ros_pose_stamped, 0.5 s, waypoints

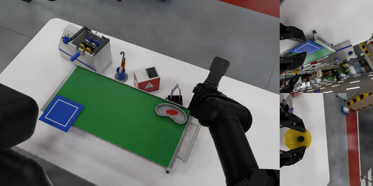R 628 -308 131, 69 -6 -72, -9 -100 0, 45. L 261 226 116, 87 -27 -40, 28 -40 87, 30. Camera -14 -316 1007, 50 23 -83, 42 -91 0
right_pose: {position: {x: 0.6280, y: -0.3080, z: 0.1308}, orientation: {x: 0.927, y: -0.041, z: 0.372, w: 0.015}}
right_gripper: {position: 0.0450}
left_pose: {position: {x: 0.2614, y: 0.2255, z: 0.1158}, orientation: {x: 0.743, y: 0.386, z: 0.387, w: 0.386}}
left_gripper: {position: 0.0302}

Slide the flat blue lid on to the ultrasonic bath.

right_pose: {position: {x: 0.5705, y: -0.3026, z: 0.2017}, orientation: {x: 0.927, y: -0.042, z: 0.372, w: 0.014}}
right_gripper: {position: 0.0596}
left_pose: {position: {x: 0.2574, y: 0.2174, z: 0.0856}, orientation: {x: 0.629, y: 0.400, z: 0.405, w: 0.529}}
left_gripper: {position: 0.0300}
